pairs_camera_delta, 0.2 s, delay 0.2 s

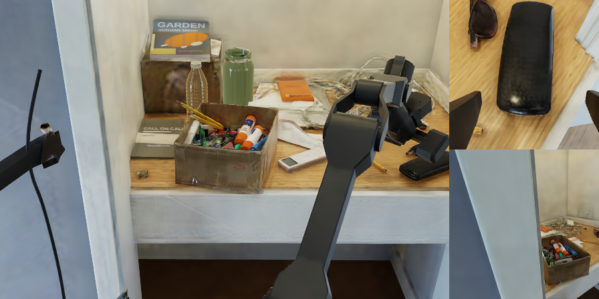R 418 -1 1133, 55 46 69, 57 39 -72, 75. Camera 630, -1 -88 -48

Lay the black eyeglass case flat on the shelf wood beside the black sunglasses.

position x=-26 y=-33 z=-39 rotation rx=+0.0 ry=+0.1 rz=+0.2 grip=+1
